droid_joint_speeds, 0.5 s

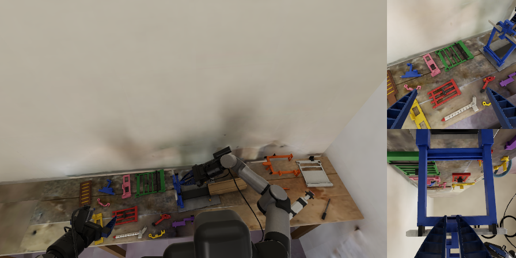R joints -68 -39 45 -73 -119 63 24, 428 88 183, -9 86 -50, -99 -10 0, 14. L joints 48 57 92 -123 -57 -80 -65, 241 421 335, 75 -29 -60, -38 -93 -2, 102. Camera -65 41 1203, 65 -4 -76, -9 -100 -3

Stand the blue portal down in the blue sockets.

[0.00, 0.00, 0.00, 0.00, 0.00, 0.00, 0.00, 0.72, 0.00, 0.00, 0.00, 0.00, 0.00, 0.00, 0.00, 0.00]
